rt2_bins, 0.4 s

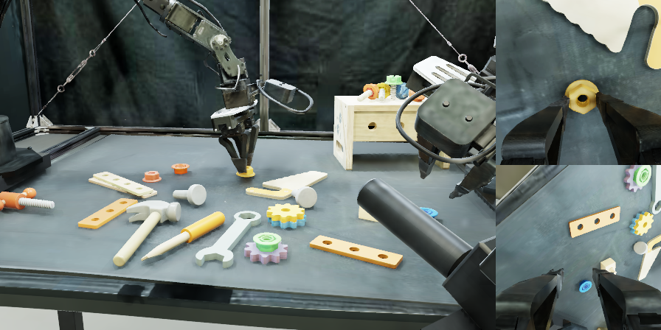R -243 -256 114, 41 26 -88, 49 74 45, 29. L 89 2 26, -5 -23 -97, -99 15 1, 23. Camera -755 -118 270, 95 13 -27, 13 -99 0

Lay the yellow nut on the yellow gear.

0 128 128 128 128 128 128 139 87 114 142 127 128 129 255
